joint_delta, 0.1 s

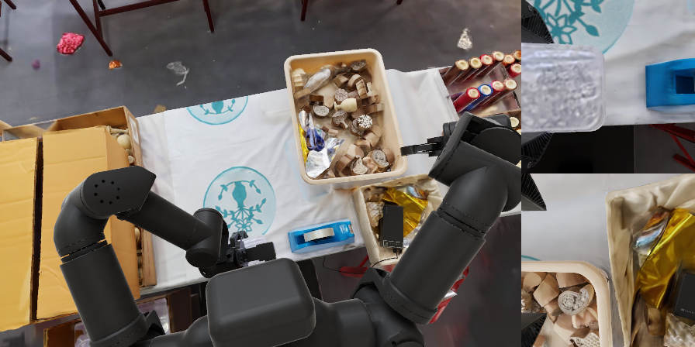R joints 50 -146 32 -80 36 -14 -41, 405 -556 129, 23 15 -96, 4 98 17, 108. L joints 71 167 43 -139 107 26 38, 180 15 56, 8 -26 -96, -100 -4 -7, 90. Camera 142 -19 1119, 26 -4 -96, -16 -99 0

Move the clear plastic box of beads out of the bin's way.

R500500500500500500500499 L548482512522478532511459
